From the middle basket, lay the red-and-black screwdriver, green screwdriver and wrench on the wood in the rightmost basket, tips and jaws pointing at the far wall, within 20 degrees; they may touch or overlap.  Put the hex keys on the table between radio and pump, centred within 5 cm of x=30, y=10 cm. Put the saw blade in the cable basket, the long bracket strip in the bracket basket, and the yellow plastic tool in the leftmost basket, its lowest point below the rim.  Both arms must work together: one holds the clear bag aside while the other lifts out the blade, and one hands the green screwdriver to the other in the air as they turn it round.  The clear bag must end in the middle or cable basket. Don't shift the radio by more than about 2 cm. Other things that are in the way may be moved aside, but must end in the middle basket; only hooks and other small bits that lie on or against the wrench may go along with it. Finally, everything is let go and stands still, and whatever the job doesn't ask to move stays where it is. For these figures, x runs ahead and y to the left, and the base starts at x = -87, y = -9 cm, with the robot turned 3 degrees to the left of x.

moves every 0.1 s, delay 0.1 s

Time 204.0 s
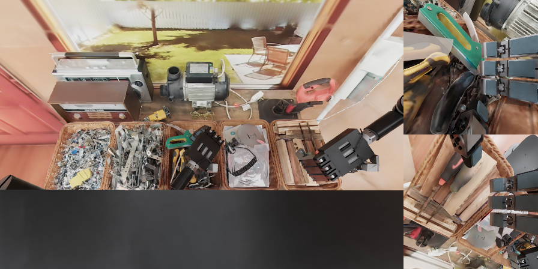C563 R612674307507590542600495494044e667612267 L501709336461587530499467594019e443624250 E500563

L497501499
L497501499
L496501500
L497501500
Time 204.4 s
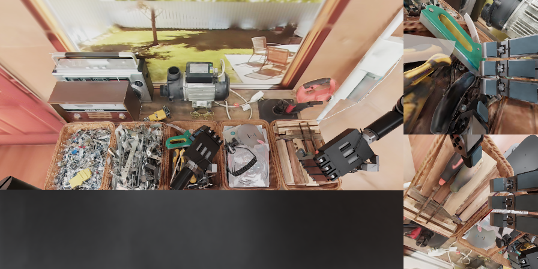C563 R612674307507590542600495494044e667612267 L501709336461587530499467594019e442624249 E500563

L497501500
L498501499
hold
hold
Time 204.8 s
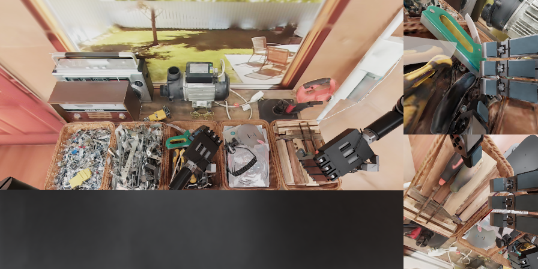C563 R612674307507590542600495494044e667612267 L500709336461587530499467594019e442624248 E500563

hold
L500500500
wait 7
L500501500
L499502500
L497502501
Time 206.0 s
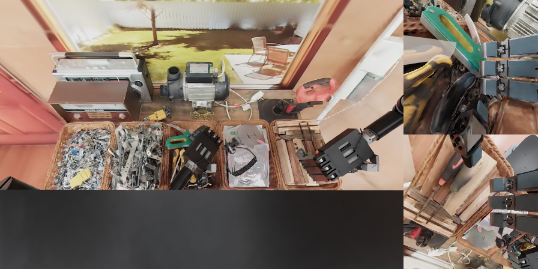C563 R612674307507590542600495494044e667612267 L500709336461587531500467594019e442624248 E500563

L496501501
L495501500501501501500
L495501499
L495501499
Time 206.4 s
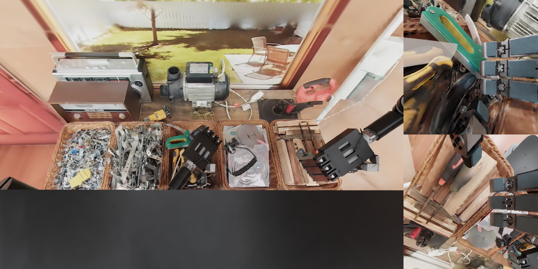C563 R612674307507590542600495494044e667612267 L499709336461587531500466594019e441625248 E500563

L496501499500501502500
L496501499
L496501499
L497501499
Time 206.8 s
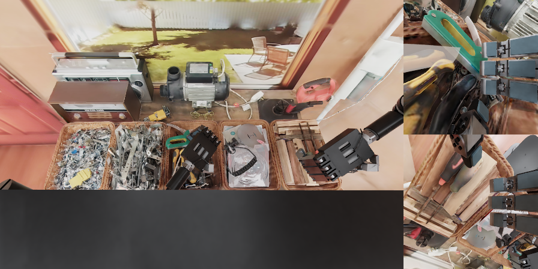C563 R612674307507590542600495494044e667612267 L498709336460586532502466594019e440625246 E500563

L497501500
L497501500500501501500
L496501499
L496501499
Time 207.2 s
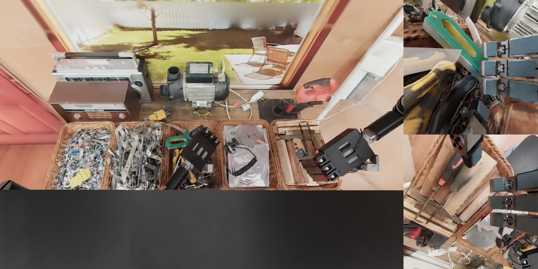C563 R612674307507590542600495494044e667612267 L497709336460586532503466594019e439626245 E500563

L497502500
L497501500501501501500
L497501499
L496501499
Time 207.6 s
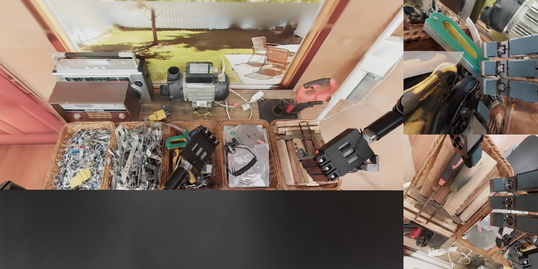C563 R612674307507590542600495494044e667612267 L496709336460585533503465594019e438626244 E500563

L497501499
L497501499
L498501500
hold
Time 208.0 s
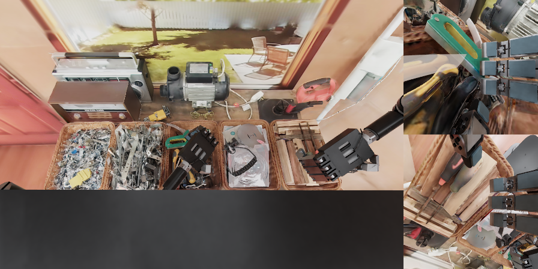C563 R612674307507590542600495494044e667612267 L495709336460585534504465594019e438627244 E500563

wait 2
L500500500
hold
L500500499
L500499499
hold
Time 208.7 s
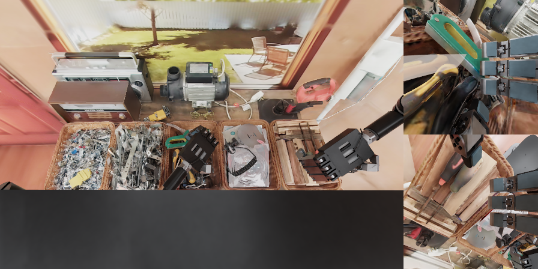C563 R612674307507590542600495494044e667612267 L495709336460585534504465594019e438626243 E500563

hold
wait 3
L499478498
L498455496499499499500
L490450491496497499507
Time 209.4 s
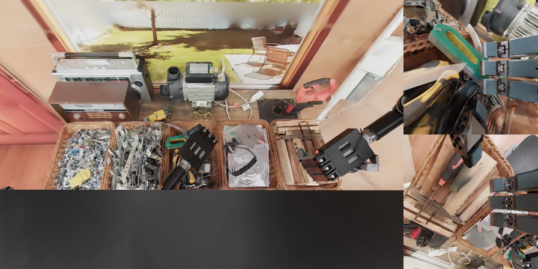C563 R612674307507590542600495494044e667612267 L494703336459585532503466594019e437625236 E500563

L480453489493495499507e482489452
L476454489492495499508
L475455487492495498508
L475456488493495499509
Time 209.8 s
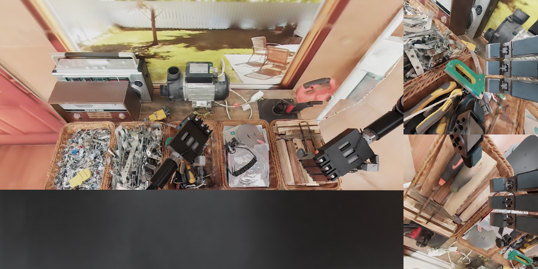C563 R612674307507590542600495494044e667612267 L486682331460589521496475597033e432620218 E500563

L475455488493495499508
L486473494497497499500
L496494497
hold
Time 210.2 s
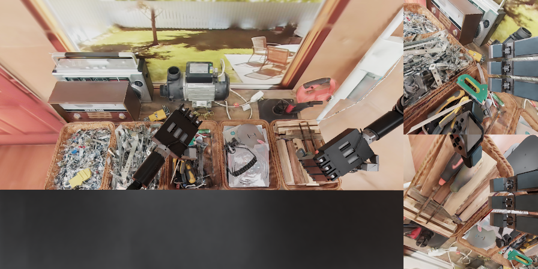C563 R612674307507590542600495494044e667612267 L479668328460591513491482598041e427616209 E500563

hold
hold
L501500500e499501501
L503499498499502501500e494505501
L506498493498504500500e486510502
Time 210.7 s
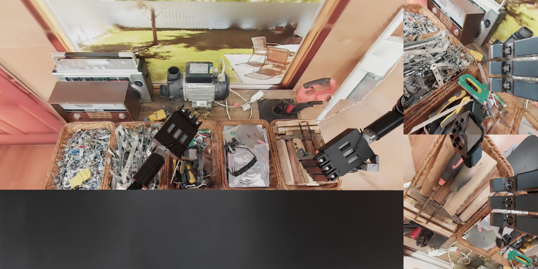C563 R612674307507590542600495494044e667612267 L479669327460591512491483598041e426617209 E500563

L506498490498506501500e479513503
L507499485496507500500e472517506
L503500482495507501500e465520509
L495500482497507506500e459522513
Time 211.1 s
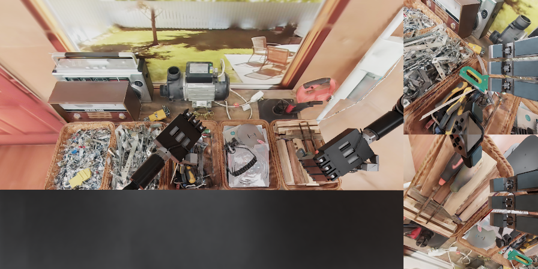C563 R612674307507590542600495494044e667612267 L482668322462592510499489599041e417622211 E500563

L489501480497506507500e454522517
L482502479497504506500e450520521
L474503479497502506500e446517525
L467503480497500506500e444514530
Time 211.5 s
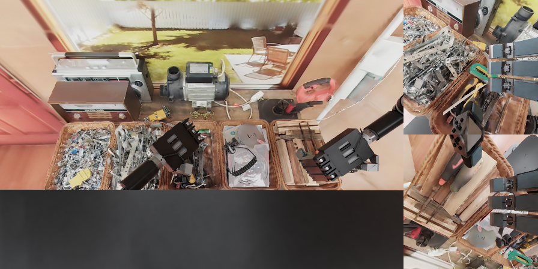C563 R612674307507590542600495494044e667612267 L477669312455589508507495600041e397631219 E500563

L460502483498497505500e444509534
L454500486499494505500e444504537
L448497491501492504500e444499540
L445494495502491502500e445493541
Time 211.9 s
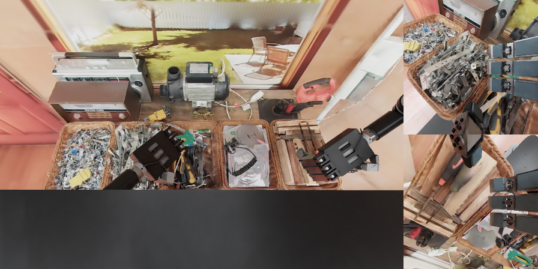C563 R612674307507590542600495494044e667612267 L459669305450586501501499600041e373634233 E500563

L445491498503491501500e448487541
L445487502503490499500e452482541
L446484505504489497500e456478538
L449483506504490497500e461475535
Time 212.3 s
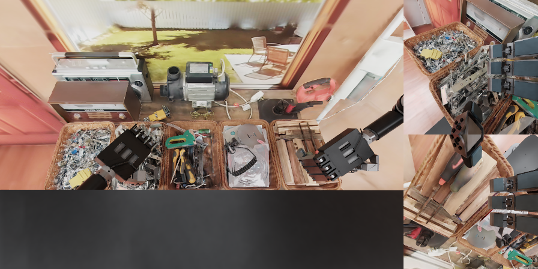C563 R612674307507590542600495494044e667612267 L437665304452587496486497599041e352628250 E500563

L455481508504491496500e467475531
L460480508504491495500e472475528
L466481508504492496500e478477523
L473484507503494497500e484481517
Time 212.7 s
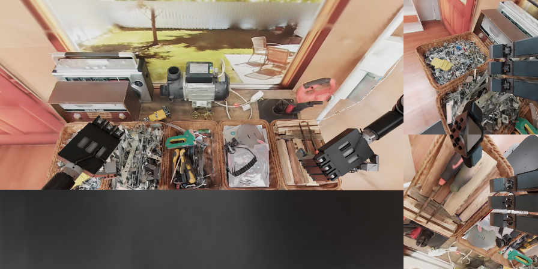C563 R612674307507590542600495494044e667612267 L419657307459591494471493596041e338618263 E500563

L480488505503496497500e488485512
L489493503502498499500e493491507
L496497501e498498502
hold
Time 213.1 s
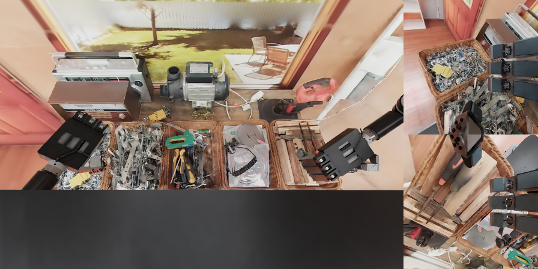C563 R612674307507590542600495494044e667611267 L411653308462592495466491594041e334613268 E500563

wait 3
R489485503500505502493
R477470505501510504493
R474465506502511504491
R475465505502511504489
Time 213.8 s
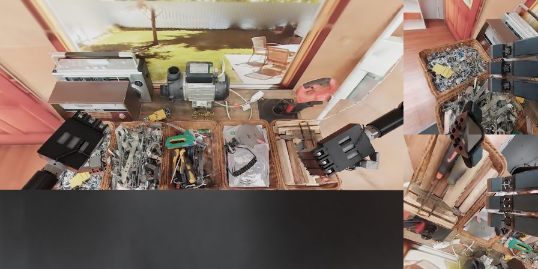C563 R605666309508590543599499485031e670608264 L411653308462592495466491594041e334613268 E500563

R475466507502512504493
R474466506501512504490
R486481502501506502500
R497496500
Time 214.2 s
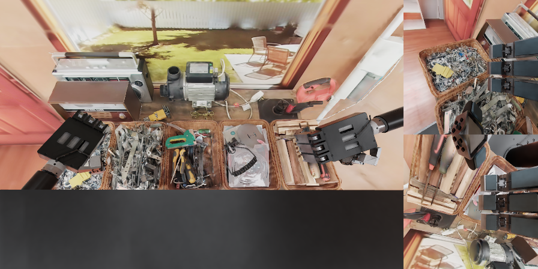C563 R595652311510589544595505469017e675600260 L411653308462592495466491594041e334613268 E500563

hold
hold
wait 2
R496501501500501502500e499503499
R486503506500504506500e495509497
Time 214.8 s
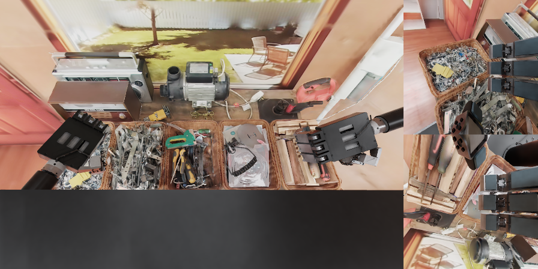C563 R595651311510589544595505469016e675600259 L411653308462592495466491594041e334613268 E500563

R473505514501508510500e491517495
R462507521502512514500e486524493
R454509526503516516500e481529491
R447512531502519517500e475534491
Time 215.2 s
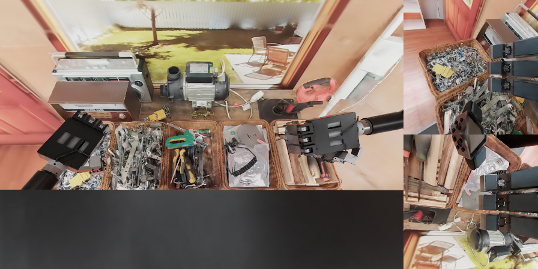C563 R582654318501589546587521456016e671607258 L411653308462592495466491594041e334613268 E500563

R445515535501521517500e470537494
R443519535500521515500e464538496
R440524532499522512500e459538498
R437528526498521509500e456535500
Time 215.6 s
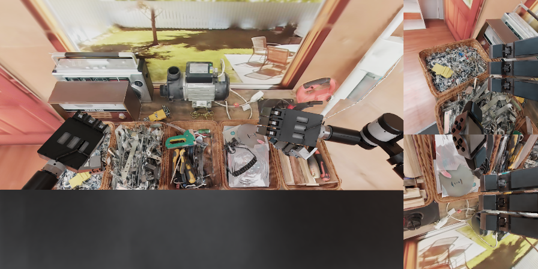C563 R559662333496587548563540433017e657622255 L411653308462592495466491594041e334613268 E500563

R436532518496518505500e453532503
R437532510496515501500e452528506
R436531502496512498500e452523507
R440529495496508495500e455518508
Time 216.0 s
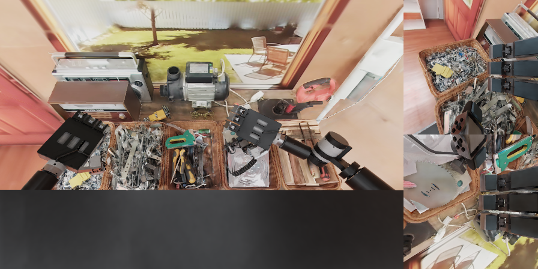C563 R532676340504589545542539418017e639635256 L411653308462592495466491594041e334613268 E500563

R445524489497505494500e459514508
R453520487498504493500e465510508
R460515486499502493500e470507507
R471509488500500495500e478504505
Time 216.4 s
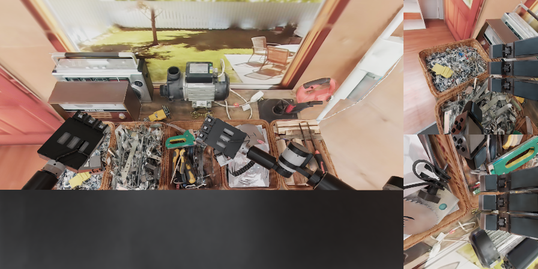C563 R511686335517589542539533414017e623641259 L412653308462592495466491594041e334613268 E500563

R484504493e488502503
R493501497e495501501
hold
hold
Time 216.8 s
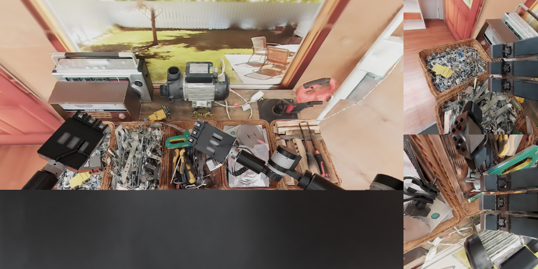C563 R505688333520589542540532414017e617642261 L412653308462592495466491594041e334613268 E500563

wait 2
R500506500500500499500
R499512500
R499514500
R499513500499501499500
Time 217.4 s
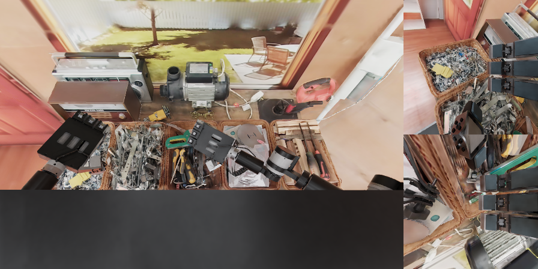C563 R505691333520589542540531414017e615642260 L412653308462592495466491594041e334613268 E500563

R498513499
R498511499
R499510499
R499505500
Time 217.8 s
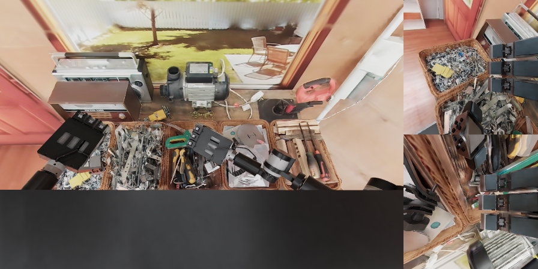C563 R504697333522589541540530413017e612642258 L412653308462592495466491594041e334613268 E500563

R499505500
R500508500
R499507500
R499507500
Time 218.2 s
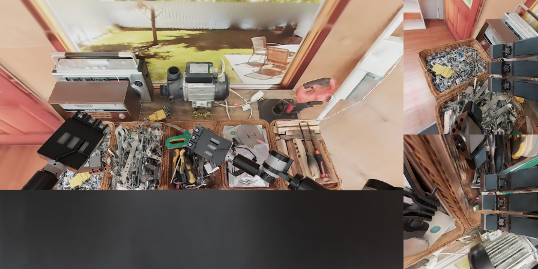C563 R504700333522589541540530413017e610642258 L412653308462592495466491594041e334613268 E500563

R499506500500500499500
R500505499
R500505499
R499505500
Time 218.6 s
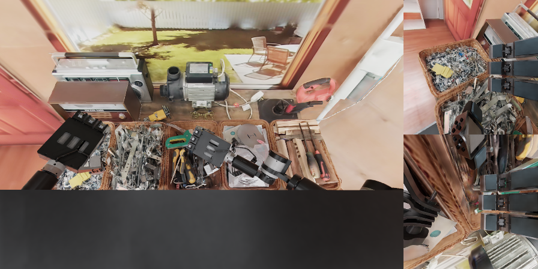C563 R504702333522589541540530413017e608642257 L412653308462592495466491594041e334613268 E500563

R499504500
R500503500
R500503500
R500503500
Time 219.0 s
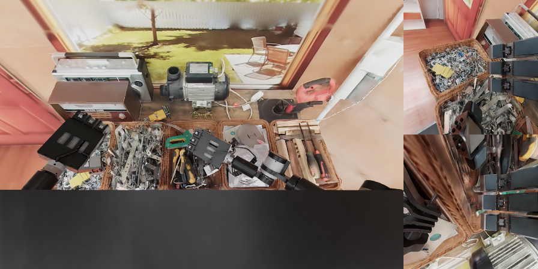C563 R504704333523589541540530413017e607642257 L412653308462592495466491594041e334613268 E500563

R499502500
R499502500
R500502500
R500502501
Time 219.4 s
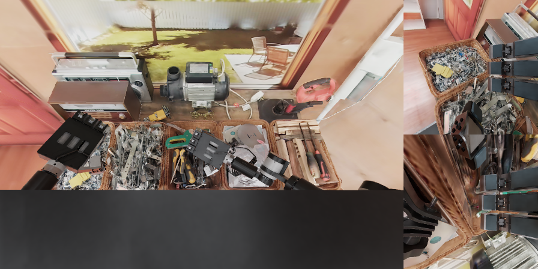C563 R504706332523589541540529413017e606642257 L412653308462592495466491594041e334613268 E500563

R500502501
R500502500
R500502500
R500502500
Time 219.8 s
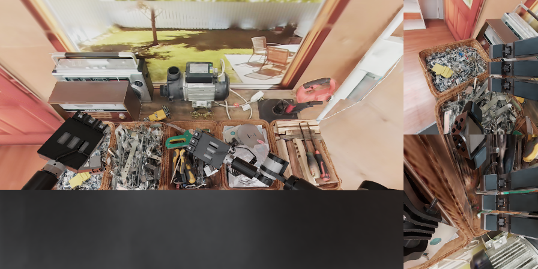C563 R504706333523588541540530413017e606642257 L412653308462592495466491594041e334613268 E500563

R499502500
R499502500
R500502500
hold
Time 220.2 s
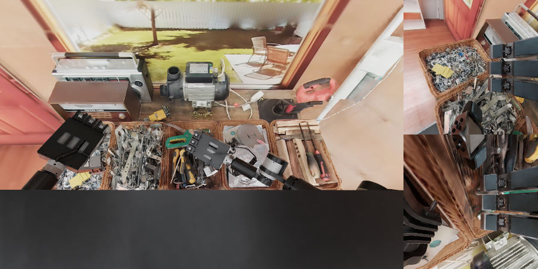C563 R504708332523588541540530413017e605642257 L412653308462592495466491594041e334613268 E500563

hold
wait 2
R500501500
R500502501
R500502500
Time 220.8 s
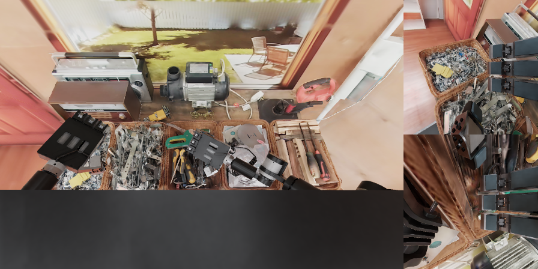C563 R504708333523588541540530413017e605642257 L412653308462592495466491594041e334613268 E500563

R500502500
R499502500
R500502500
R500502500
